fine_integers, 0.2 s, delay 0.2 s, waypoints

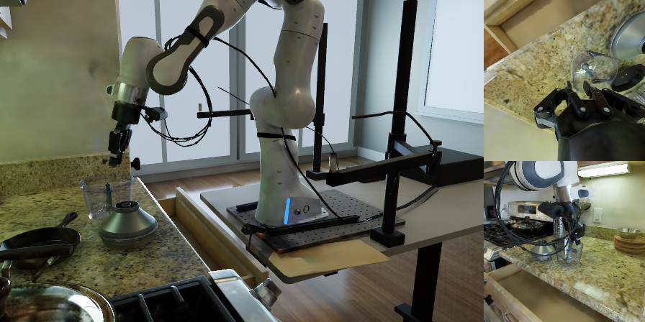R 438 -146 141, 28 -2 -96, 38 92 9, 36. Camera 538 982 416, -38 -89 -25, -92 39 0
43813,-14626,14082,5775,27988,536,3608

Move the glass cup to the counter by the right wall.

44451,-15083,13808,5733,28058,649,3642
